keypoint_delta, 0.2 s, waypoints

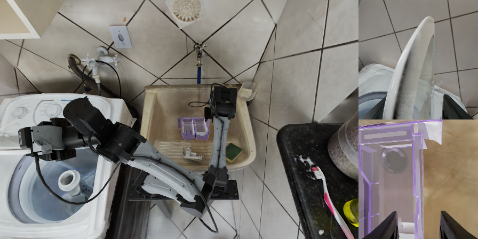R 159 1016 643, -18 98 -2, 98 18 -7, 40. L -377 420 204, -99 7 -14, -15 -50 85, 46. Camera 511, -2 84 54, 100 3 0

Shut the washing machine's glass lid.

R498502499503499491494498492 L496537440502492501496515529
